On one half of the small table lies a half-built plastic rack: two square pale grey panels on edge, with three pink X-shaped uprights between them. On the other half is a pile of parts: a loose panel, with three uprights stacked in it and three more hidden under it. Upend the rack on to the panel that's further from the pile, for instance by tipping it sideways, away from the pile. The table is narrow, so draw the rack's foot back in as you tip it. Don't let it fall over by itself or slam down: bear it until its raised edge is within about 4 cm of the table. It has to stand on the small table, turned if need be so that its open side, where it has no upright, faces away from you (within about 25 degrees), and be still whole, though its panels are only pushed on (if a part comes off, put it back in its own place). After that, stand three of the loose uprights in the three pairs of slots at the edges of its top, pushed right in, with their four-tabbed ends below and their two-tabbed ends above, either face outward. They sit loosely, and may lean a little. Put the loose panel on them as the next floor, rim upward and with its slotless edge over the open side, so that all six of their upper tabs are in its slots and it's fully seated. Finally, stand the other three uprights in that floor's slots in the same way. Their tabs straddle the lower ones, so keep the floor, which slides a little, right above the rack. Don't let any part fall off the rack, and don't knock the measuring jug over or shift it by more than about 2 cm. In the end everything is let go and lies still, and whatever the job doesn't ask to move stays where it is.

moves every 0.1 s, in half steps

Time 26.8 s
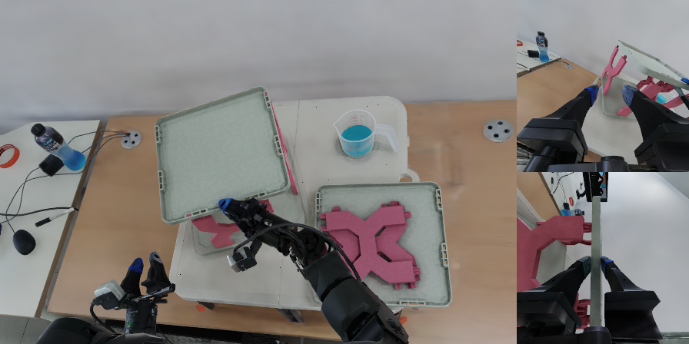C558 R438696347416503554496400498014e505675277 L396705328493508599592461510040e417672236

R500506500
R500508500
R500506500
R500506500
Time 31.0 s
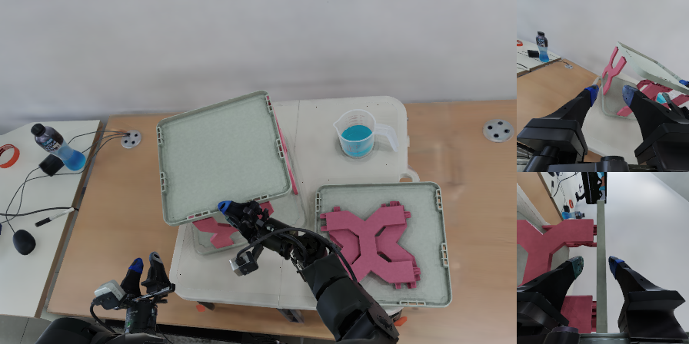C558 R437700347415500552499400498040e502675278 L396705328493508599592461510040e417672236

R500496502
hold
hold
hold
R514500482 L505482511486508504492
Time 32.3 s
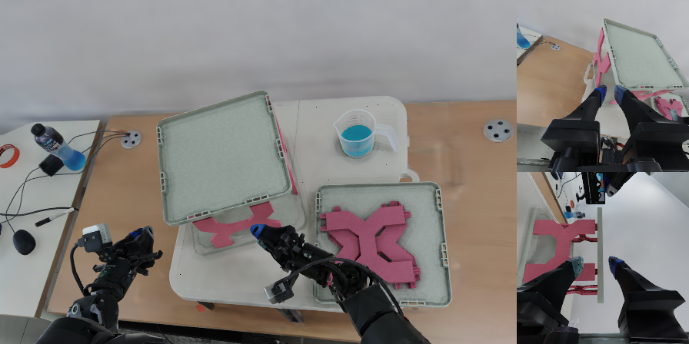C558 R456700332415500553499400498040e518674263 L401692338515546588595469500012e399671240

R552504467 L507458527487512508500
R554504467e519492461 L514462529487514506495
R558502463e519490457 L520468532483514506495e448500569
R554504467 L518466532487512508500
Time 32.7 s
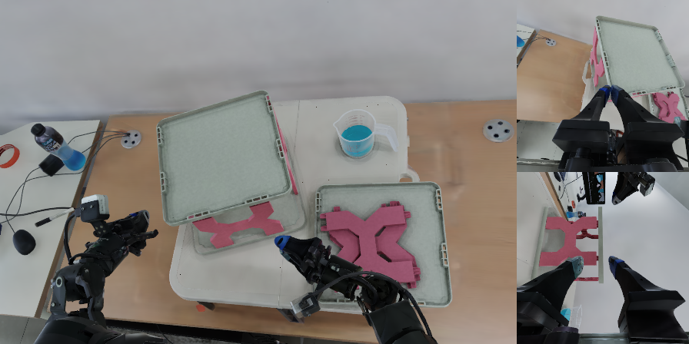C558 R467700325415500553499400498040e523672256 L403686344520557579596473496001e390671252

R528504480 L535476536483516508496
R505500493 L546482547477518509500
L533484536487512508500
Re487508494 L533492536489508507500
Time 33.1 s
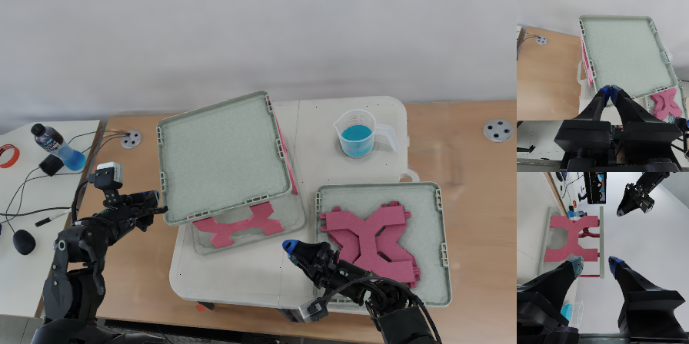C558 R469700324415501553498400498040e524671254 L410683351524568569597477490000e385670269

Re485510492 L545504541481510510500
L548498544485512510500
R496502497 L548498544485512510500
L554504546481510510500
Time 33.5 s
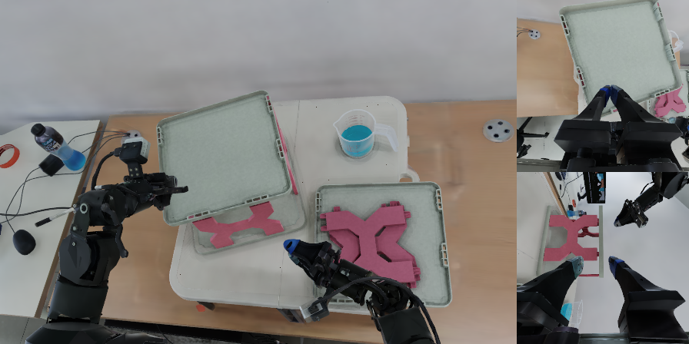C558 R469700324415500553499400498040e523672254 L418684359521579558598484486000e387667285

L556500545483510508500e523468588
L570502544480514504500e533464585
Re485510492 L566506544479514509500
Re483510492 L568502544483512506500
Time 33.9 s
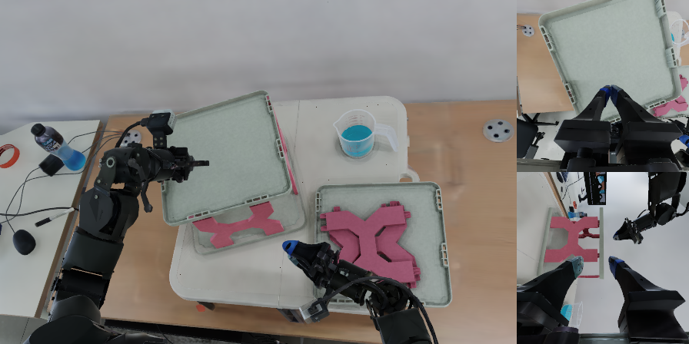C558 R469700324415500553498400498040e522672253 L427685368518587545598489482000e392661301

L564510532486512502500
L551516524488510501500e535474540
L544518517490508501500e526474531
L536508512494508503500
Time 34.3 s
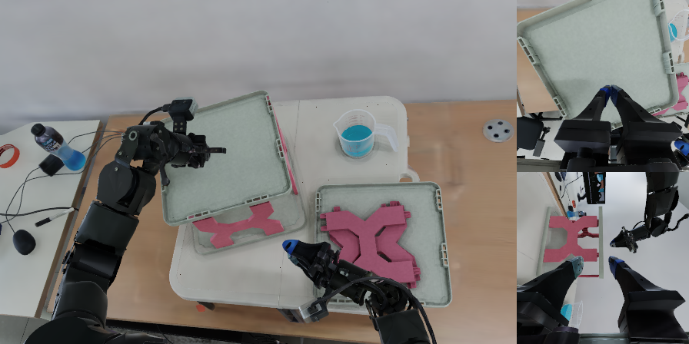C558 R469700324415500553499400498040e521673252 L432688373517591538597490480000e398656308

L531510504498506500500
L528514499500506498500
Re485508494 L526516495500506496500
Re483508494 L526518495498506496500e502498502
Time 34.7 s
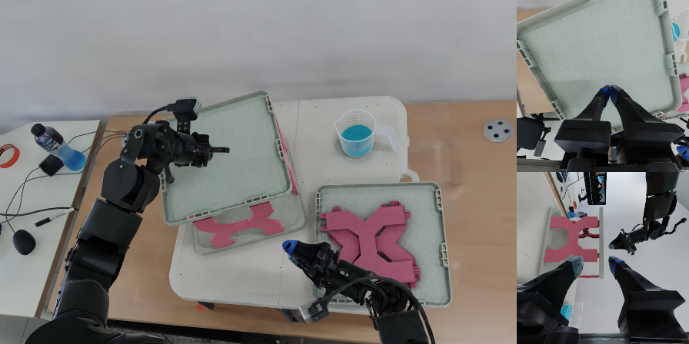C558 R469700324415500553499400498040e520673252 L434691374518591537597490479000e399656309

L526516495498504496500e502494504
L514516498
L508510501
L508504499
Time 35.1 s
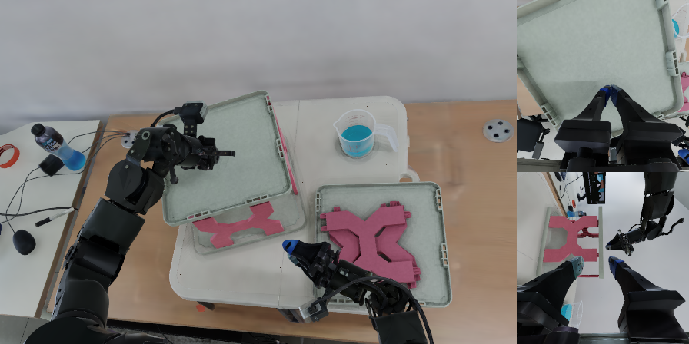C558 R469700324415500553499400498040e520674252 L435693373518591537597489478000e399656309

L510500499
L510500499
L512500499
L512500499
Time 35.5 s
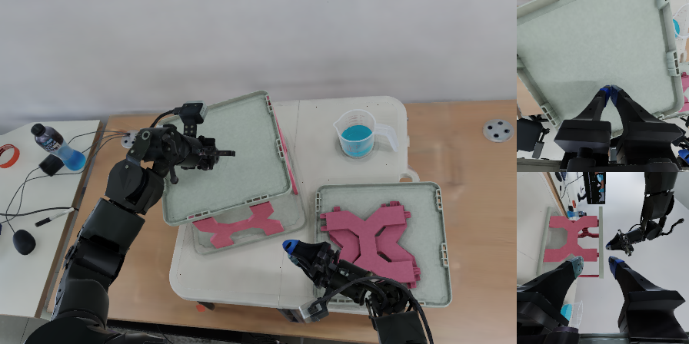C558 R469700324415500553499400498040e519674251 L435693373518591537597489478000e399656309

L510500499
L508500499
L508500499
L508500499
L508500499
L506500499
L504500500
hold
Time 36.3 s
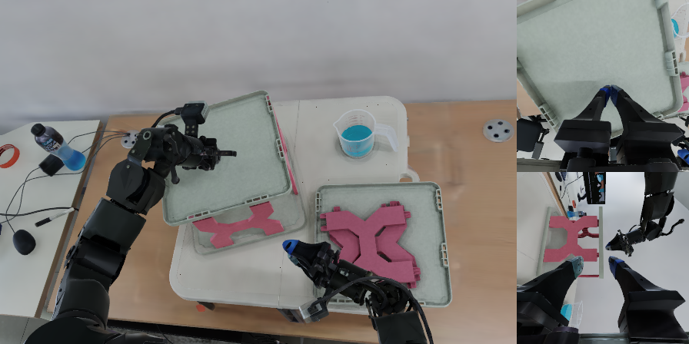C558 R469700324415500553499400498040e519674251 L436693373519591536597489478000e400656309

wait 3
L500510500
L500516500
L500518498
L500516498500502502500
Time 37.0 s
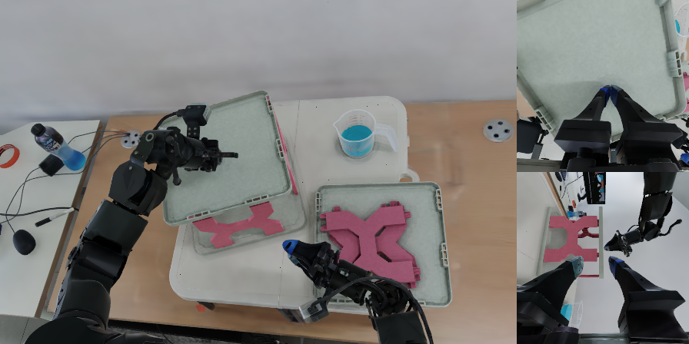C558 R469700324415500553499400498040e519674251 L436695374519591537597489477000e400657309

L500516498
L500514498
L498512498
L498508498
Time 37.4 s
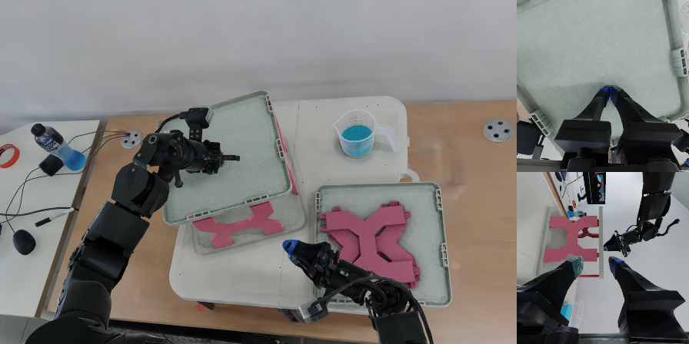C558 R469700324415500553499400498040e519674251 L436698374519591537597489477000e400657308

L498510498
L498508498
L498510498e494494501
L498508498e494494503
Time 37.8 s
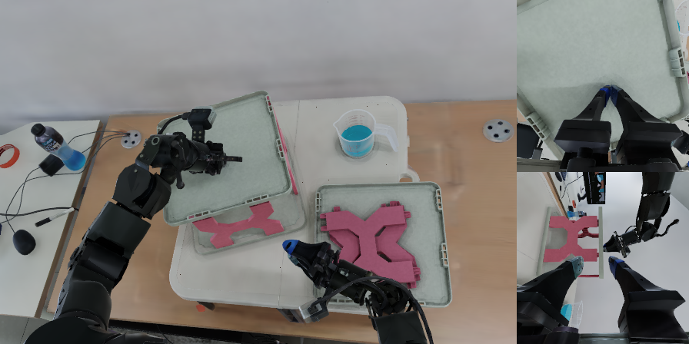C558 R469700324415500553499400498040e519674251 L438698374520590538596489475000e400657308

L490506497
L484504500
L484504500
L484504500
L484504500
L486504500
L488504499
L488502499
